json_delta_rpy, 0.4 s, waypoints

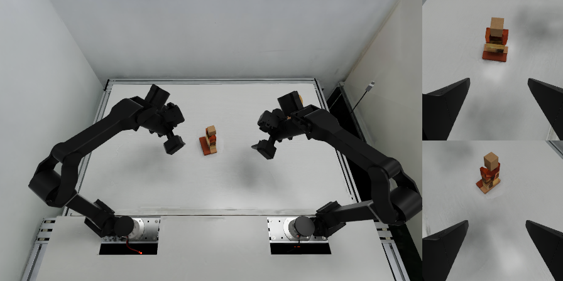R 285 -163 168, 25 54 -81, 90 -43 0, 86. L 299 135 166, 21 -45 -87, -91 -41 -1, 85. Camera -119 10 828, 51 0 -86, 0 -100 0

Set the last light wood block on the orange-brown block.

{"right": {"position": {"x": 0.0, "y": 0.1, "z": -0.2}, "rotation": {"roll": 0.0, "pitch": 0.0, "yaw": 0.1}}, "left": {"position": {"x": -3.2, "y": 4.3, "z": 0.7}, "rotation": {"roll": -0.3, "pitch": -0.1, "yaw": 0.1}, "grip": 1.00}}
